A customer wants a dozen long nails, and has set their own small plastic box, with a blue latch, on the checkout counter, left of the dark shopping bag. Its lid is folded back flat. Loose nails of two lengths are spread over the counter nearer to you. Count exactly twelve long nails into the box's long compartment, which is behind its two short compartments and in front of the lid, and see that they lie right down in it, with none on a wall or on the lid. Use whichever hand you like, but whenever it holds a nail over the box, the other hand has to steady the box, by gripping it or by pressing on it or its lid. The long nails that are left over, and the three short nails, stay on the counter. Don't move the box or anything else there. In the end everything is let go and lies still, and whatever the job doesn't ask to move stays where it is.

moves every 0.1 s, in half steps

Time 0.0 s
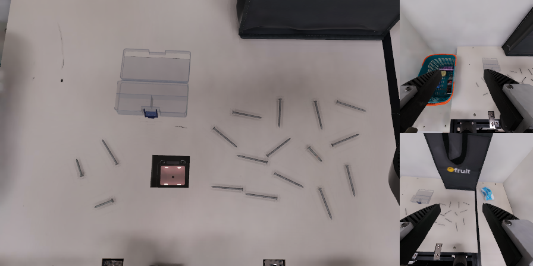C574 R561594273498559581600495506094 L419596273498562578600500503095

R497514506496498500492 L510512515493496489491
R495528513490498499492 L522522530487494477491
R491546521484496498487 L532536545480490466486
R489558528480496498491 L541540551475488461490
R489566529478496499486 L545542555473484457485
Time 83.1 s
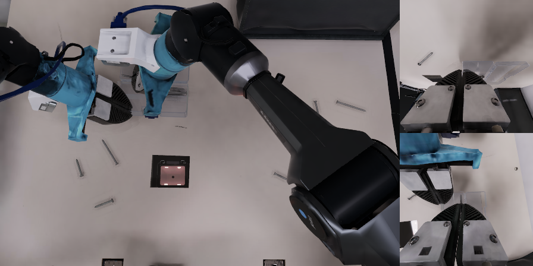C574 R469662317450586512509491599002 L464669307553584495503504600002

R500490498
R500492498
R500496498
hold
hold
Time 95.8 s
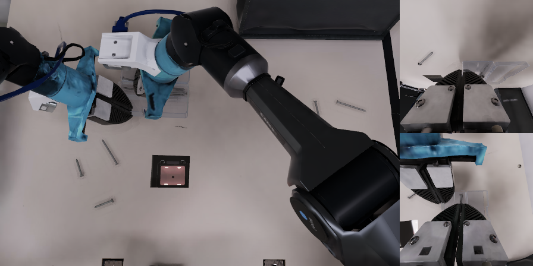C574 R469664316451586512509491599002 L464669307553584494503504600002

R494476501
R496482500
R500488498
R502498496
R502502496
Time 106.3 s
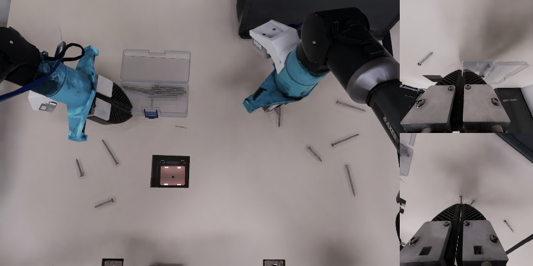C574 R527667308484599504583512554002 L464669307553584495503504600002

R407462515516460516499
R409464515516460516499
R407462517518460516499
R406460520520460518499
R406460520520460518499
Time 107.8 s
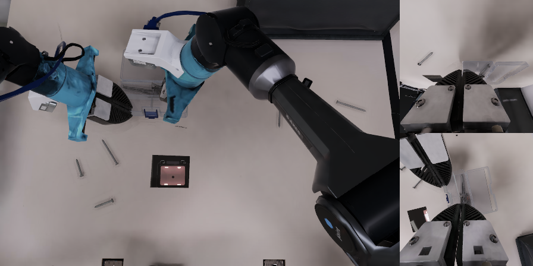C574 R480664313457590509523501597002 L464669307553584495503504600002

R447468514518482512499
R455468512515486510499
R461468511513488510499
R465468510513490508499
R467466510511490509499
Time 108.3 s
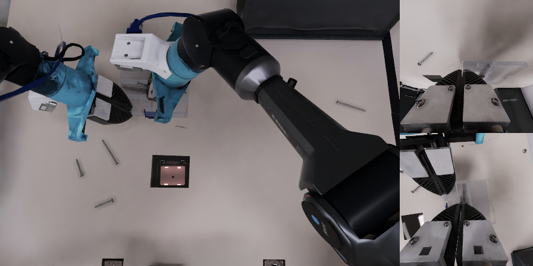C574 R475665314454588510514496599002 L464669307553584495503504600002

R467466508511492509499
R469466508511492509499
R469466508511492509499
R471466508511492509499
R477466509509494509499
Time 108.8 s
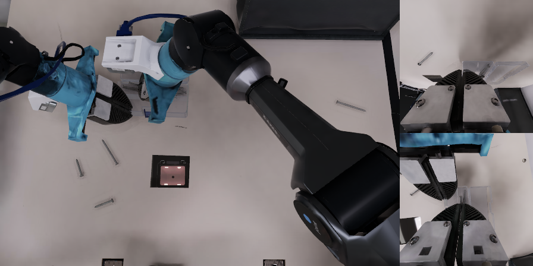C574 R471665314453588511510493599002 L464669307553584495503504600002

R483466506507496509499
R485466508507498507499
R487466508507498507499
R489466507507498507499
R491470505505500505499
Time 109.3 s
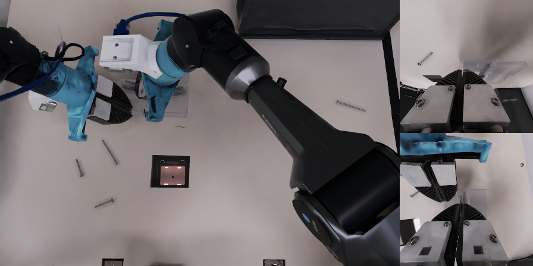C574 R470664315451587511508492599002 L464669307553584495503504600002

R492476503505500505499
R496480502
R498488500
hold
R502504498
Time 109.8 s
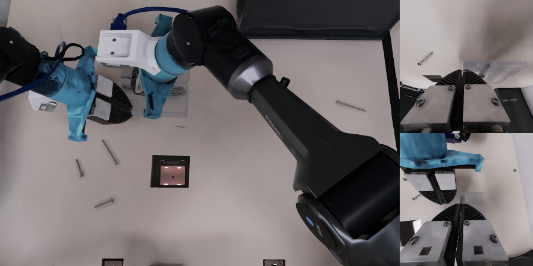C574 R469661316449585513509490599002 L464669307553584495503504600002

R502506498
R502504498
R502504498
R502504498
R502504498
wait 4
R500516500
R498534500
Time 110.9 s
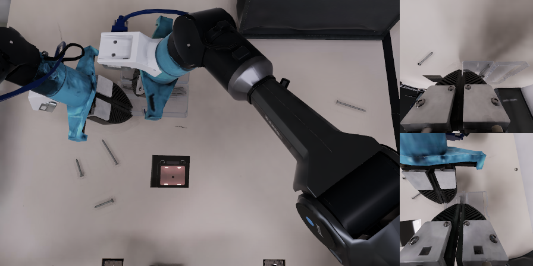C574 R469662315449585513509490599002 L464669307553584495503504600002

R498544500
R498548500
R500540500
R500530500
R500520500498500498514
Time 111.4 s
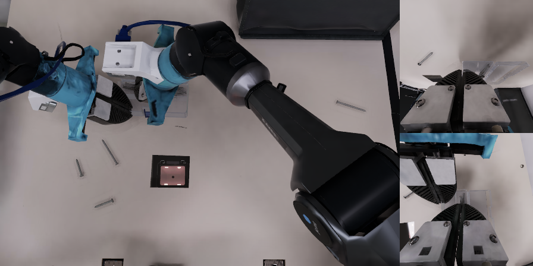C574 R469668315449585514509489599003 L464669307553584495503504600002

R500514500498500498508
R500512500
R500512500
R500512500
R500510500
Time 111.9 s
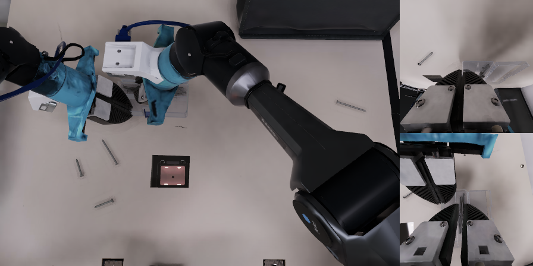C574 R469668316449585514509489599010 L464669307553584495503504600002

R500510498
R507498495494504497500
R513486492492508497500
R535488486483520494500
R554490481479530492500
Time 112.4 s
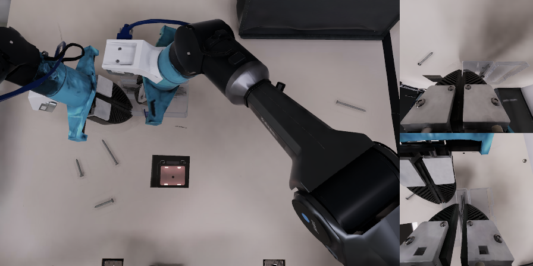C574 R470668314451586512514495599010 L464669307553584495503504600002

R568494476474538489500
R576494477474542489500
R582494480476546489500
R582496482476546489500
R580496482478546489511
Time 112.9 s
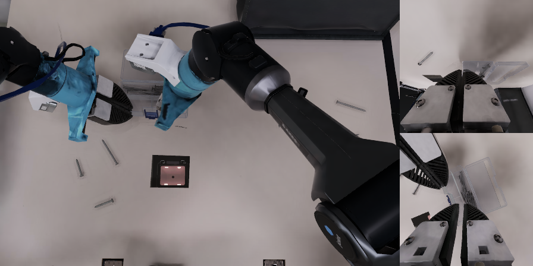C574 R482668310460591510542509591011 L464669307553584494503504600002

R580498480478546489511
R582500482478546487508
R585502484478546487500
R587502485480546486500
R585496488482548486500
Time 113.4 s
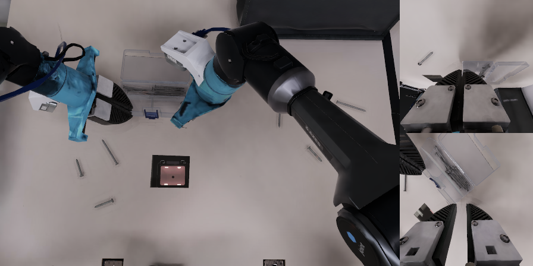C574 R495669307471595506568516571020 L464669307553584494504504600002

R584494492484548486500
R582494494484548486500
R582494496486548486500
R584494496486548486500
R584494498488548485500
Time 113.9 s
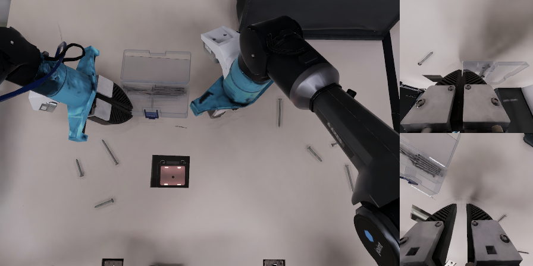C574 R508670307481598504588515544020 L464669307553584494504504600002

R584494498488548485500
R584494498490550483500
R582494496492548483500
R562492496494534487500
R556492495497530488500
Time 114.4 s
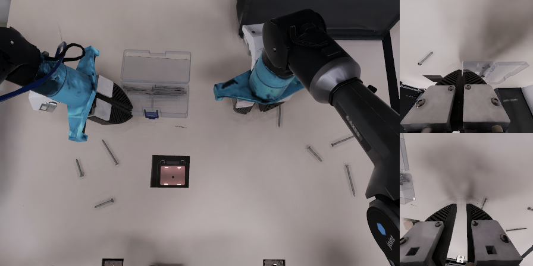C574 R521671308491600502598508516020 L464669307553584494504504600002

R550492496497526490500
R550492496497526490500
R542492497497520492500
R538492495497516492500
R534492496499516494500
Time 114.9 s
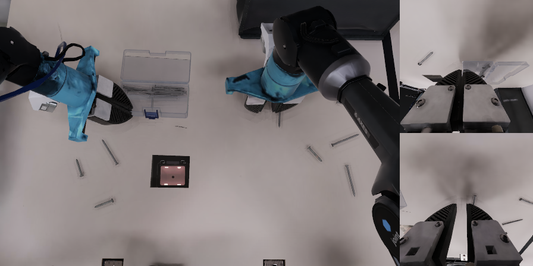C574 R526671308495600501600505503020 L464669307553584494504504600002

R534492496499516492500
R534492496499514494500
R534490496499514494500
R534492496499514494500
R530490494499512494500
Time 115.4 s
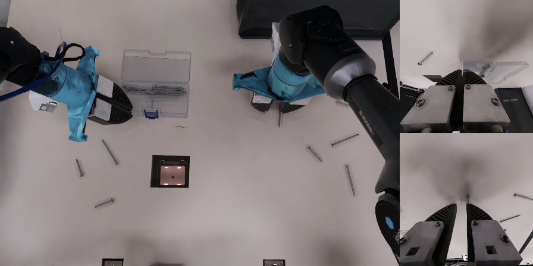C574 R529672309498600501600502494020 L464669307553584494504504600002

R524490495499508494500
R519490494500504496500
R518490496
R516490496
R516490496
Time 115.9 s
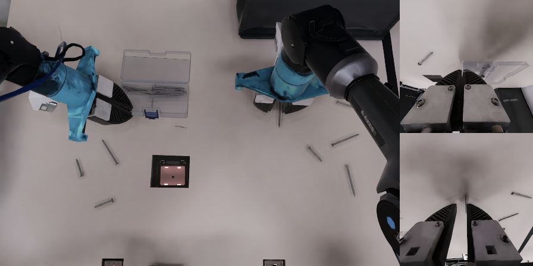C574 R531671309499600500600501492020 L464669307553584494504504600002

R514490496
R510494497
R504498498
hold
hold
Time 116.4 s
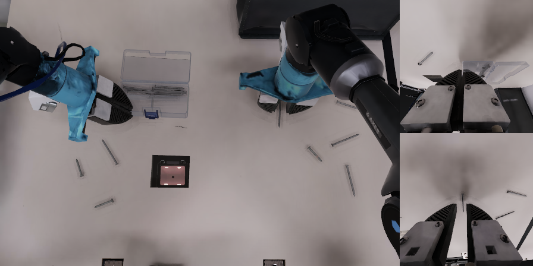C574 R532670308500600500600500492020 L464669307553584494504504600002

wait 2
R498514498500502500500
R500528496500506500500
R498536498
R496536502
R495528507
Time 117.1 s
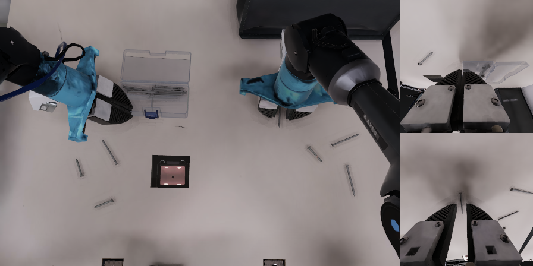C574 R533674307500600499599500489020 L464669307553584494504504600002

R495524507
R495516505502500500492
R497512504502500500492
R497510504500500500495
R497510504
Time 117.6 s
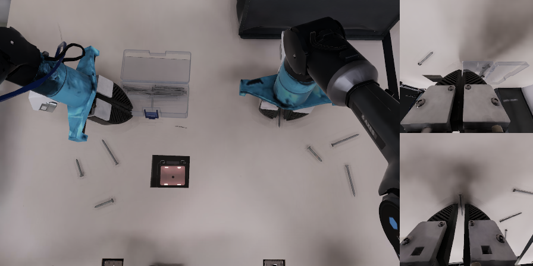C574 R533675307500600500599500488014 L464669307553584494504504600002

R494510503
R496508502
R497508504500500500486
R498508504500500500486
R498508502
R500508500
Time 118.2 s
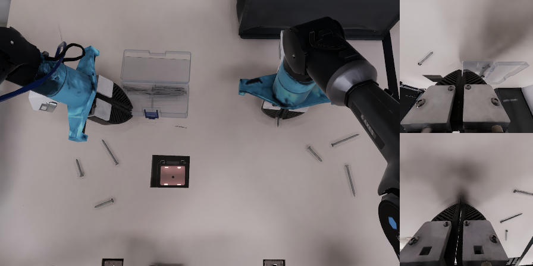C574 R532675307500600500599500488002 L464669307553584494503504600002

R500506500
R500506500
R500494500
R500480500500498500499
R486466502503484506499
R472452501503468510499
R450446506506456513499
R434444508508452517499
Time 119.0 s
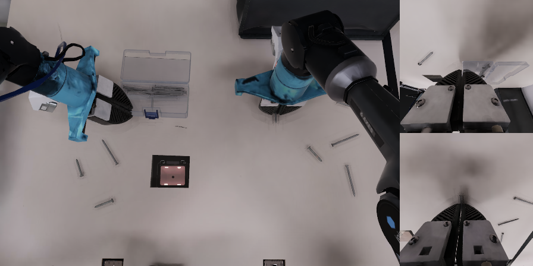C574 R529673308497600501600503503002 L464669307553584494503504600002

R424448507510450519499
R422452505512448519499
R422454505512448519499
R422456507514448518499
R422456507514450516499
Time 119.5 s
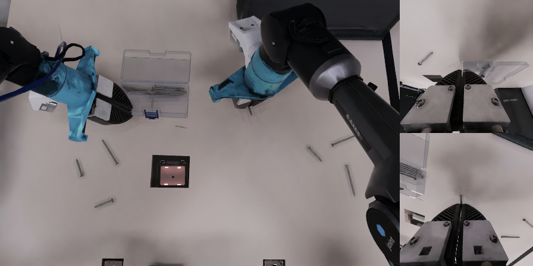C574 R515667309485599504592512537002 L464669307553584494503504600002

R422458507514450516499
R422460507516450516499
R422458507518450518499
R420458508520450518499
R419458512522450517499
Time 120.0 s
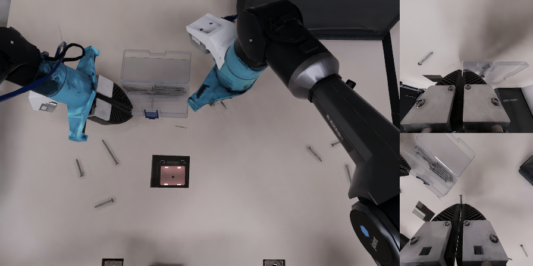C574 R502664310475597506574515565002 L464669307553584494503504600002

R417460512522450517499
R417462512524450517499
R417466512524452517499
R417468512526452517499
R417468512528452517499
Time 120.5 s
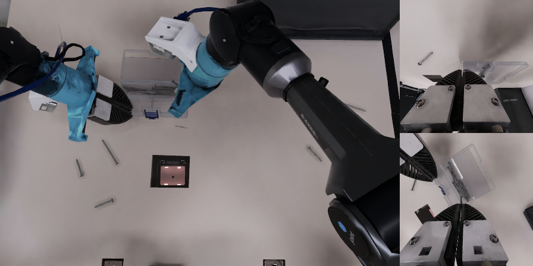C574 R488663312465593508548510587002 L464669307553584494503504600002

R417470510528454517499
R440470507522468513499
R444470507520472512499
R449470508520472512499
R449468508520472512499
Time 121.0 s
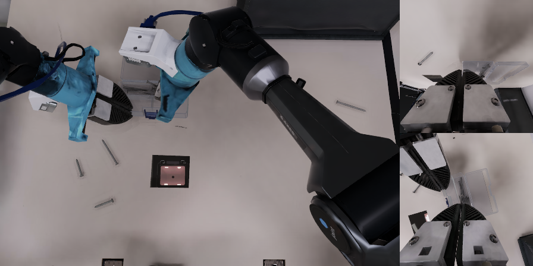C574 R479664313458590510527502596002 L464669307553584494503504600002

R458468505515480510499
R464468504513484510499
R466468504513486508499
R466468504513484508499
R466466504513484508499
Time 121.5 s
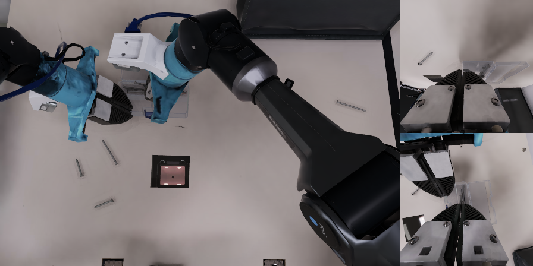C574 R474665314455589511516497599002 L464669307553584494503504600002

R474466503511488509499
R474466503511490509499
R472466503511490509499
R470468502511488509499
R476468501509492509499
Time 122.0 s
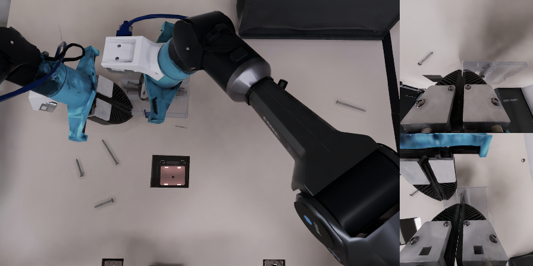C574 R471665314453587511510493599002 L464669307553584494503504600002

R482466500507494509499
R486466500505496507499
R488468499505496507499
R490468499505498505499
R490468499505498505499
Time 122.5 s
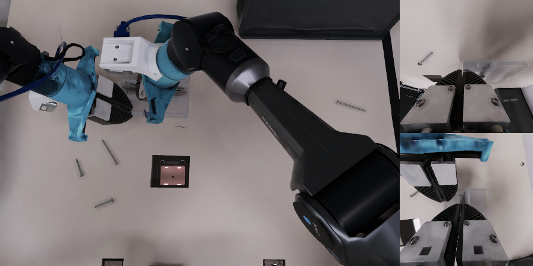C574 R470665314452587512509492599002 L464669307553584494503504600002

R492470499503498506499
R492474501503498506499
R494480501
R500490498
R502498498
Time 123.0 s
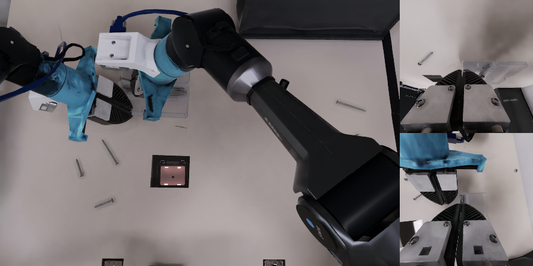C574 R469661315449585513509490599002 L464669307553584494503504600002

R504502498
R504504498
R502504500
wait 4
R500518500
R502534500
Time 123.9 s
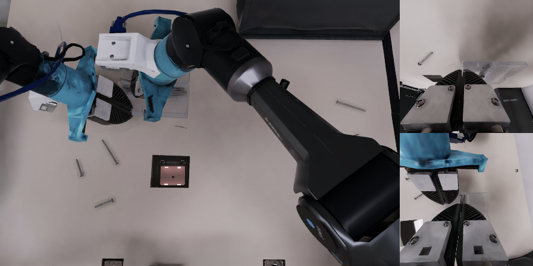C574 R469661314449585512508490599002 L464669307553584494503504600002

R502546500
R500554500
R500544502
R500532502
R500520502500502498514
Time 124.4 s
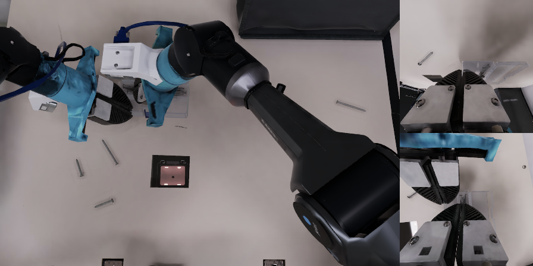C574 R469667314449585512507490599003 L464669307553584494503504600002

R502514502500502498508
R502514502
R502514502
R502514502
R502512502
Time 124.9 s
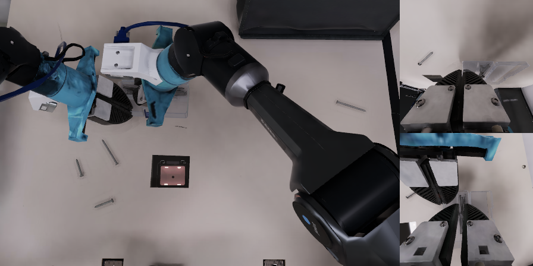C574 R469668314449585513508490599010 L464669307553584494503504600002

R502510500
R510496497
R518486496500500496500
R543488489501496492500
R564488482501492488500
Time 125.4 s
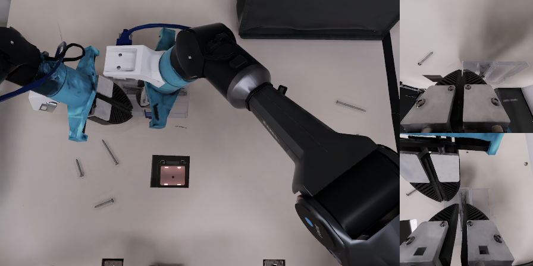C574 R471668313451586512507490599010 L464669307553584494504504600002

R580490478500490486500
R590492481502488486500
R596498480502488484500
R594496480502488484500
R590494479502486484511
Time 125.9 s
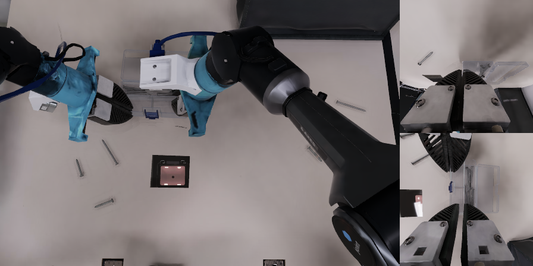C574 R488668309459591510500489599011 L464669307553584494503504600002

R590494477500486484511
R594498476500486484508
R598500476500486484500
R592498477500486486500
R590496477500486486500
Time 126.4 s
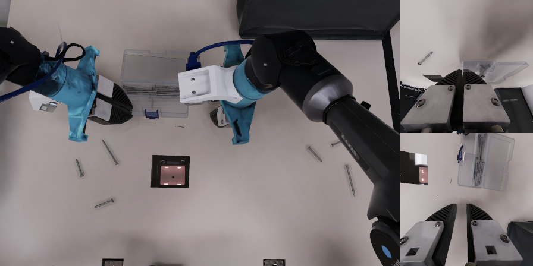C574 R506669305468594507491489599021 L464669307553584494503504600002

R590496475498486484500
R592496475498486484500
R593498473498486484500
R593498473498486484500
R591498473498486484500
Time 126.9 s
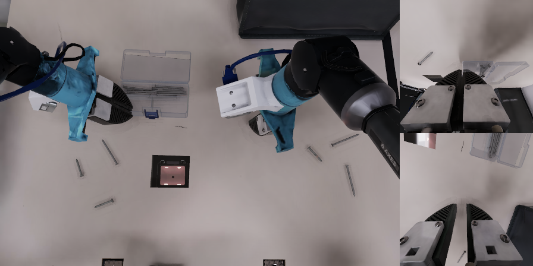C574 R524669301477597505482491598021 L464669307553584494503504600002

R591498473496486484500
R591498473496486484500
R591498473496486484500
R591500471496486484500
R591500471494486487500
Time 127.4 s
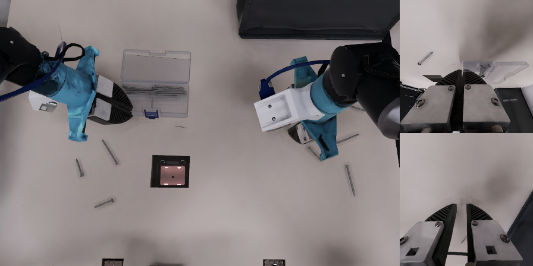C574 R542670298486599502474494596021 L464669307553584494503504600002

R589500471494486487500
R583498472494488487500
R564496476497490488500
R554496479497492490500
R546496480495492493500
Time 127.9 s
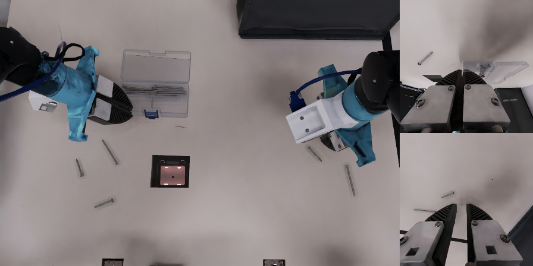C574 R555670295494600500468498595021 L464669307553584494503504600002

R542496481495492495500
R532496484496494497500
R528496484496496497500
R524496485496496497500
R524496483496496497500
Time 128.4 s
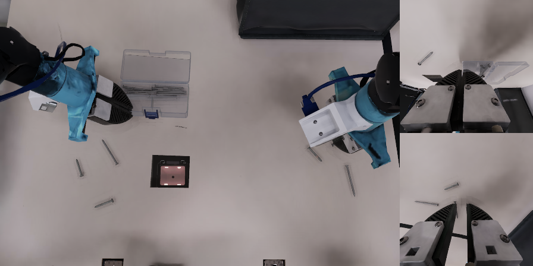C574 R560671294496600499465499594021 L464669307553584494503504600002

R522496483496496497500
R522496483496496497500
R522496485496496497500
R518494486498496496500
R514494486
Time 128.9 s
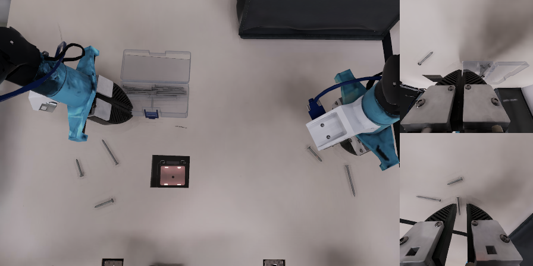C574 R563671293498600499464500593021 L464669307553584494503504600002

R511494489
R507494491
R507494491
R507494491
R505496491
R503498494
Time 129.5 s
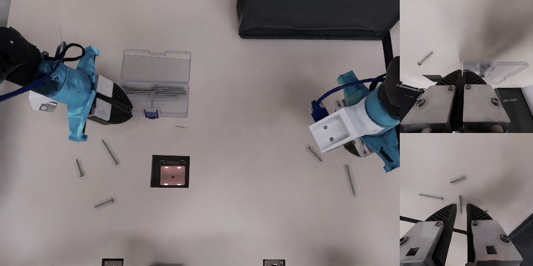C574 R565670292498600498463501593021 L464669307553584494503504600002

R502500496
hold
hold
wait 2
R508510501
R518520500498502500500
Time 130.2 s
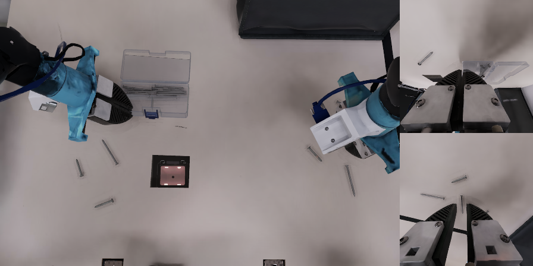C574 R565670291498600497463502593021 L464669307553584494503504600002

R516526502
R511530505
R503528506
R501524508
R499520508
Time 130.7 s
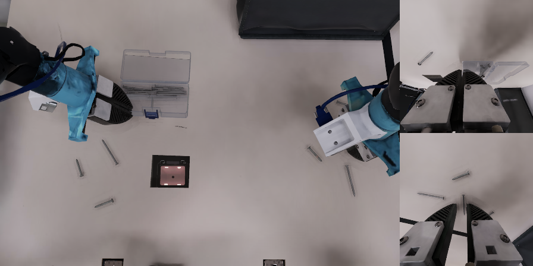C574 R567674291498600497463502593021 L464669307553584494503504600002

R499518506
R499516506
R499514506
R498512504502500500492
R498510504502500500492
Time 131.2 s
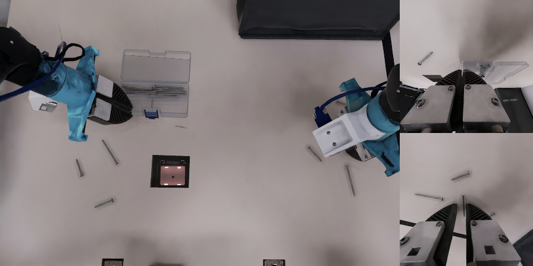C574 R567675290498600497463502593016 L464669307553584494503504600002

R499508506502500500495
R499506506
R499506506
R499506506
R498506504500500500486
R498506504500500500486
